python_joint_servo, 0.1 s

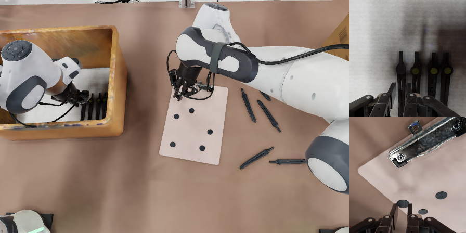R joints 40 60 -2 -64 34 113 61, 499 24 40, -39 32 -86, -62 -78 -1, 20. L joints -2 14 -13 -143 12 156 -28, 456 398 51, 1 0 -100, 6 -100 0, 21. Camera 134 -24 853, 33 7 -94, 4 -100 -6
right.servo_j([0.692, 1.041, -0.028, -1.113, 0.596, 1.972, 1.059])
right.gripper.move(0.020)
left.servo_j([-0.041, 0.245, -0.225, -2.490, 0.205, 2.722, -0.496])
left.gripper.move(0.021)

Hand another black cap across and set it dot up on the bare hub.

right.servo_j([0.650, 0.810, -0.004, -1.305, 0.677, 1.975, 1.003])
right.gripper.move(0.000)
left.servo_j([0.005, 0.010, -0.284, -2.496, 0.015, 2.499, -0.323])
left.gripper.move(0.025)
